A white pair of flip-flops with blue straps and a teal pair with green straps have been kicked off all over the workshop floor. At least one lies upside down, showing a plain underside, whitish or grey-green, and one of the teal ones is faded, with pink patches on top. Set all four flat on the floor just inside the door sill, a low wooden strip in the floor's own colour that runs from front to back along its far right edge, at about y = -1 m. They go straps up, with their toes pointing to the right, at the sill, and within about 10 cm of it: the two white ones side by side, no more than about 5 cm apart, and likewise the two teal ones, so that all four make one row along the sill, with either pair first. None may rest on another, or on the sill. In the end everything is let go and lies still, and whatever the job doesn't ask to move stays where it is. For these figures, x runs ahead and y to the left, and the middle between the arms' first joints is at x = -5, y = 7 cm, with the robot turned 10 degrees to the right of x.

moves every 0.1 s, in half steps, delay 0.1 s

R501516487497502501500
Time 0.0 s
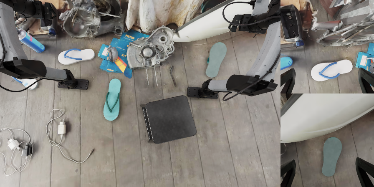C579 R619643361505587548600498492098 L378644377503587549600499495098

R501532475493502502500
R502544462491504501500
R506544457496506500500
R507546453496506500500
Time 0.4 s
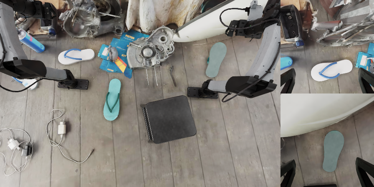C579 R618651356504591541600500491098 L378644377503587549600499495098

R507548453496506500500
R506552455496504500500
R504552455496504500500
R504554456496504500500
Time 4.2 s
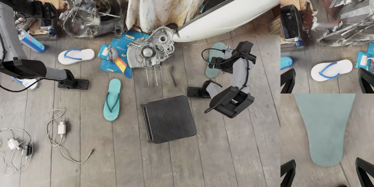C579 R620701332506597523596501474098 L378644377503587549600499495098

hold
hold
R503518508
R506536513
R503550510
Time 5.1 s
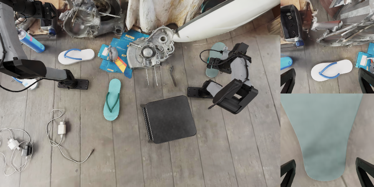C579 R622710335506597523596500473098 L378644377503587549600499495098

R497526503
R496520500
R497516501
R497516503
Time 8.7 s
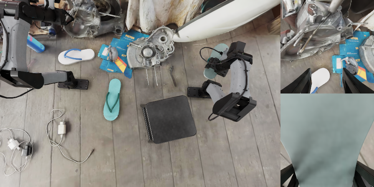C579 R610700328496598518587512452079 L406650377538576553591479465049

R438416517516528538490 L602496474507532464500
R432418517516516538490 L598496473505532465500
R427418513514506535490 L598498473503532465500
R424420508514496535490 L598498473502532467500
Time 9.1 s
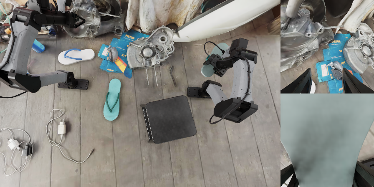C579 R601691327482596520578526443079 L422652376557566549580468450049

R424420503515490534490 L597498470502532467500
R425420500516484532490 L595496470500532466500
R424418497516478532490 L593498469498532467500
R423418494517474530490 L592500466497532469500
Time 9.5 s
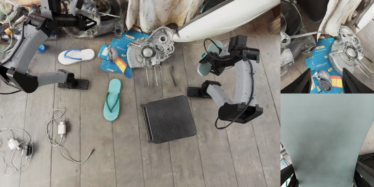C579 R591683326468592520577538449079 L437653374574553542565459436049

R422418492518470530490 L591506468494532472500
R423416488518468530490 L590512466493532474500
R426416487520466531490 L590512466493532474500
R429414490524466533490 L589510463494532476500
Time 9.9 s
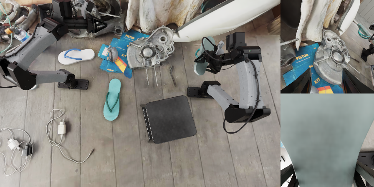C579 R580675325454587518580550465079 L453653371587540530548453426049

R429414495526464533490 L585510462493532478500
R432414500530464533490 L583510461495532479500
R432412504534462534490 L584510459497532480500
R437416504535462532490 L584510459498532482500
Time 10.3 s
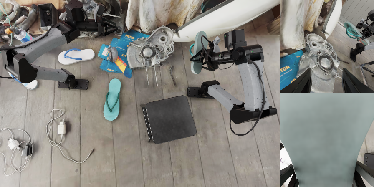C579 R570666324440578517577562485079 L468654368595527517529450418049

R438418504537460531490 L582510458500530483500
R441424503538460529490 L581508460502528484500
R443428504539460528490 L581506460504526484500
R448432502541460526490 L581504462506524485500
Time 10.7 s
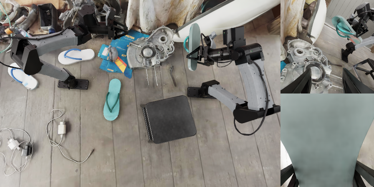C579 R562659327428568517569571509078 L482656363599516504511451413049

R451438501541460526490 L583496467510522485500
R454448498542460524490 L584486470513520482500
R455462496541460522490 L587474473517518479500
R459480491540460519490 L588472476517516479500
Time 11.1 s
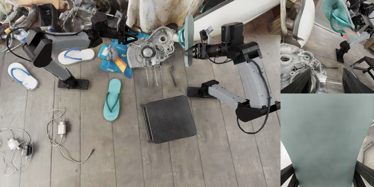C579 R553652330418555517557573538078 L497659357599507492496456410049

R462494488539460517490 L588476478518512481500
R469502486535464515490 L582478480515510482500
R474502484531468514490 L572478485515506482500
R481498482525474512490 L552476492514502486500
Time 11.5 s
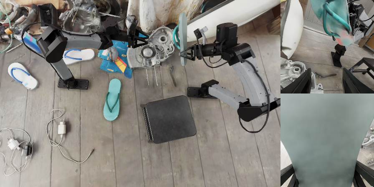C579 R549655331413548513547568556078 L509660352599501485486462409049

R484500481524476511490 L544476495513500488500
R487500482522478510490 L540472496513500488500
R490502481520480510490 L540474496513500488500
R491496484516484508490 L531478497511500489500
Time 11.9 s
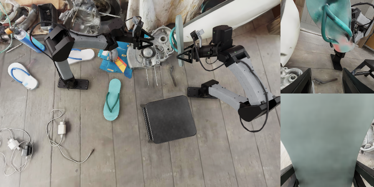C579 R547658331411545511540564565078 L515660351599499483484465408049

R492494482514486509490 L528478500510498491500
R493492485512488509490 L526476499510498491500
R496496483510488508490 L529474498510500491500
R495494485510488508490 L527476497510500491500
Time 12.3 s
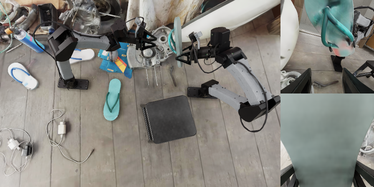C579 R546661331411544510538562569078 L519660350599497483483466407049

R495494485510490508490 L524478498507500492500
R497492486510490508490 L524478498507498492500
R497490484508490507490 L520476499507498492500
R497484486508490507490 L516476502507498492500
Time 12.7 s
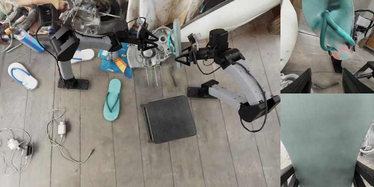C579 R546663330410543509537561570078 L521660349598497483483467407049

R498480489508492507490 L512476502507500492500
R498480489508492507490 L512476502507500492500
R498480489506492507490 L510478502507500494500
R498480489506492507490 L510478502507500494500
R498480489508492507490 L510478502507500492500
R498480489508492507490 L510478502507500492500
R498480489506492507490 L510478502507500494500
R498480489506492507490 L510478502507500494500
R498480489506492507490 L510478502507500494500
R498480489506492507490 L510478502507500494500
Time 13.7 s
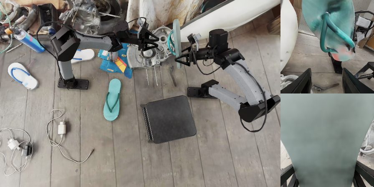C579 R546663330410544509536561571078 L521660349599497483483467407049

R498480489506492507490 L510478502507500494500
R498482489506494507490 L510478502507500494500
R498484493504496506490 L510478502507500494500
R500488496 L508484501506500496500
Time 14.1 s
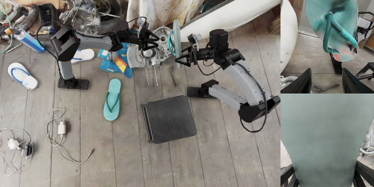C579 R545662329409542507533560573078 L522658350598495483483468407049

R498492499 L506494500
R500494500
R499494502
R499494502
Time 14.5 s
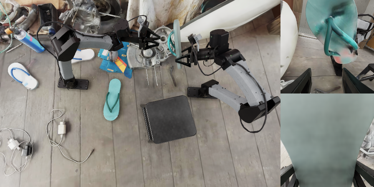C579 R545661329409541507532560573078 L523657350598494483482471406049

R499494502
R499494502
R499494502
R499494502
R499494502
R499494502
R499496502
R499496502 L519494496501500498500
L538488495503500497500
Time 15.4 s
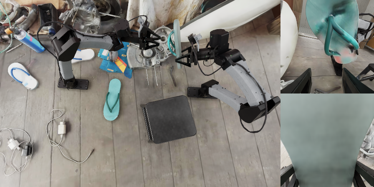C579 R545661329409540507532560573078 L524657350598494483482471406049

L554486493
L552488494
L537492497
L530494499503500499500
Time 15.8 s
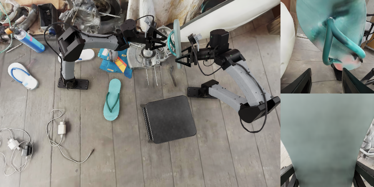C579 R545661329409540507532560573078 L532655348598494482481472406049

L528496500
L526496499
L518498498
L515498499
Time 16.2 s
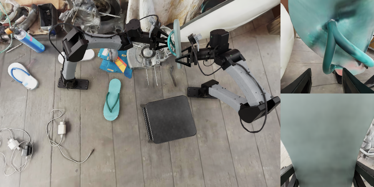C579 R545661329409540507532560573078 L537654348598494482481473406049

L515498499
L516500497
L513502499
L511502498
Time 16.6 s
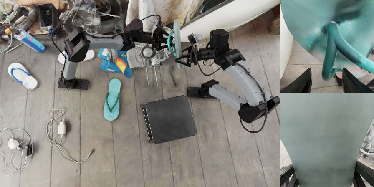C579 R545661329409540507532560573078 L539654347598494482481473406049

L511500500
L508500501
L504500500
hold
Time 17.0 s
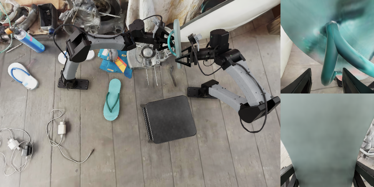C579 R545661329409540507532560573078 L541654347598494482481473406049

hold
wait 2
L500502500500500500460
L500502500500500500460
L500502500500500500474
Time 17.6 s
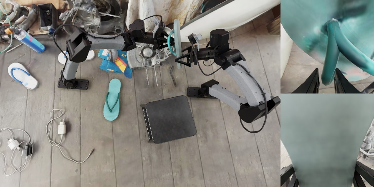C579 R545661329409540507532560573078 L541654347598494482481473406018

L499500502500500500491
L499500502500500500495
L499500502500500500495
L499500502500500500495
R501500498500500500520
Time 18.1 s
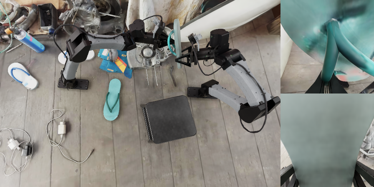C579 R545661329409540507532560573078 L541654347598494482481473406006

R501500498500500500520
R501500498500500500516
L499496502
R502504501 L498492499
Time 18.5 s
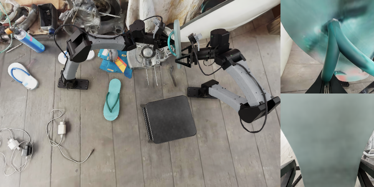C579 R545660329408540507531560574097 L541655347598495482481472406006

R502504501 L498492499
R519500501500500496500 L481498504498498499495
R537498499 L466504506495496502495
R549490499506498496500 L449512511485490507495
R551482500513494499500 L435502514474484512495
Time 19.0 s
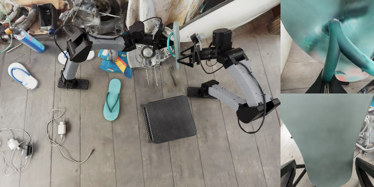C579 R549660328410543507535562570097 L540659346598497482482471406006

R548476503525492501500 L435470518470478510495
R547476507533490502500 L440442524468474505495
R542482514545490500500 L450432524469470503495
R539484521557492496500 L457444524467468507495
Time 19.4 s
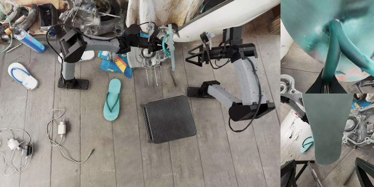C579 R558656329411543511537559572097 L533664348599506491495457410006

R535492522563492492500 L467454520466466511495
R533496521560494488500 L472456517467464509495
R531500520559496486500 L479444509470464506495
R529500520556498483500 L485428505473462503495
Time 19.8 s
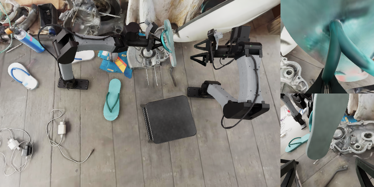C579 R565655334412542523539534585097 L530665351598519506516443419006

R526502521554498482500 L492408510477460500495
R526508523551500479500 L495388513481458495495
R528516523547502477500 L495378513482454491495
R528524521543504476500 L495380513485452490495
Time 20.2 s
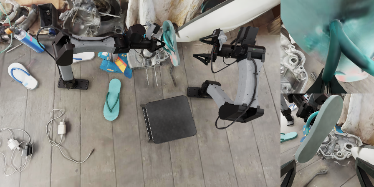C579 R569651338416539537541501591097 L531665351592534520538438432006

R531534520538504474500 L495386513485452488495
R530538522536506473500 L496398516485450488495
R528538521536506473500 L495418518485448490495
R526540521534506472500 L499440519484446492495
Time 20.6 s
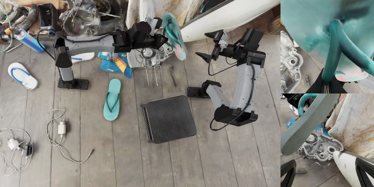C579 R573650342421536550541470586097 L532651350585537537552435445006

R525542520531506473500 L500466517483446494495
R523542519533506474500 L497476518484446492495
R519546518531506473500 L495476518486446486495
R517546517531506473500 L491472518490444481495
